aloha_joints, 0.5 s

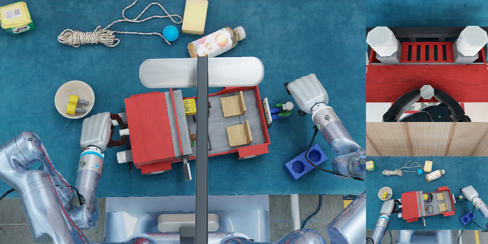R joints 47 -67 -7 -89 -61 47 -20, 425 -307 94, -14 32 -94, 91 41 1, 50, tips -36 93 120, -52 131 136, -53 87 95, -55 85 65, -70 83 53. L joints -58 -90 17 -123 25 105 4, 328 178 122, 13 -78 -62, 99 16 0, 16, tips 19 102 111, 43 112 135, 38 76 82, 48 75 63, 62 70 51. Camera 49 14 1346, 25 0 -97, 0 -100 0
[-1.015, -1.568, 0.297, -2.142, 0.443, 1.824, 0.077, 0.17, 0.019, 0.102, 0.111, 0.043, 0.112, 0.135, 0.038, 0.076, 0.082, 0.048, 0.075, 0.063, 0.062, 0.070, 0.051, 0.825, -1.167, -0.118, -1.548, -1.062, 0.828, -0.356, 0.53, -0.036, 0.093, 0.120, -0.052, 0.131, 0.136, -0.053, 0.087, 0.095, -0.055, 0.085, 0.065, -0.070, 0.083, 0.053]

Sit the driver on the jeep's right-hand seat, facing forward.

[-1.015, -1.568, 0.297, -2.142, 0.442, 1.824, 0.077, 0.00, 0.019, 0.101, 0.111, 0.043, 0.111, 0.135, 0.038, 0.076, 0.082, 0.048, 0.075, 0.063, 0.062, 0.070, 0.051, 0.818, -1.208, -0.124, -1.490, -1.089, 0.824, -0.336, 0.49, -0.036, 0.093, 0.120, -0.052, 0.131, 0.136, -0.053, 0.087, 0.095, -0.055, 0.085, 0.065, -0.070, 0.083, 0.053]
